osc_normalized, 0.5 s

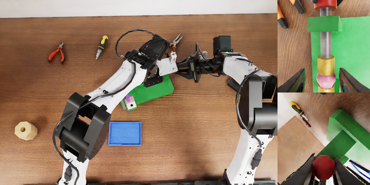R 443 -112 83, 17 88 -44, -68 -22 -70, 22. L 419 -23 92, 33 -18 -93, -92 -29 -27, 42. Camera 39 34 883, 36 0 -93, -2 -100 -1

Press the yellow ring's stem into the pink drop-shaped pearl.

[0.000, 0.000, 0.000, 0.000, 0.000, 0.000, 0.82, 0.002, -0.003, 0.002, 0.000, 0.000, 0.000, 0.18]
